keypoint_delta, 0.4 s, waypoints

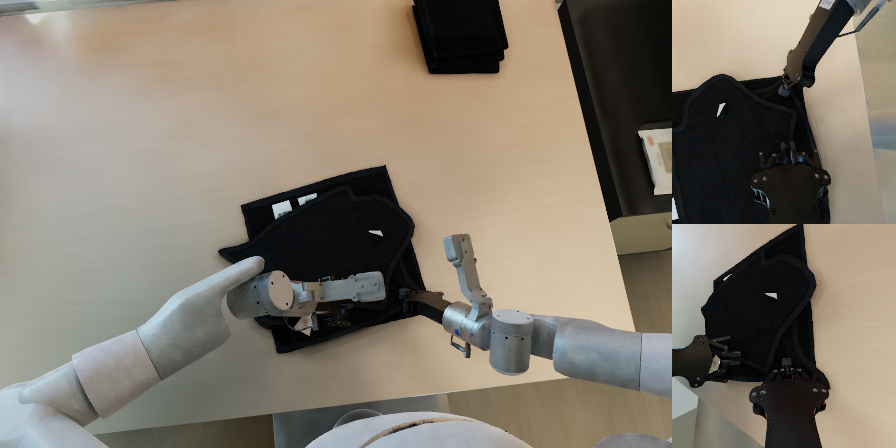R 132 1012 134, -51 77 39, 86 46 22, 0. L 18 995 117, 52 85 7, 15 -1 -99, 9. Camera 1032, 0 97 26, 100 0 0

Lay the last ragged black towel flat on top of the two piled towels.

L506498487500499509503499492
